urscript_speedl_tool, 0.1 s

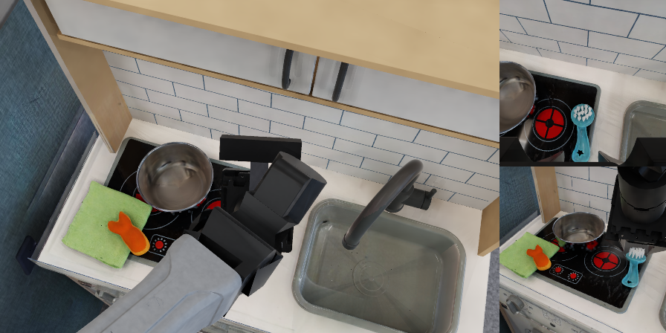R 11 676 223, 5 79 61, 100 -1 -7, 40. Camera 823, 0 91 42, 100 0 0

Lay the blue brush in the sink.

speedl(in_tool([-0.006, -0.002, 0.006, 0.00, 0.00, 0.00]), a=5)
rq_move(117)
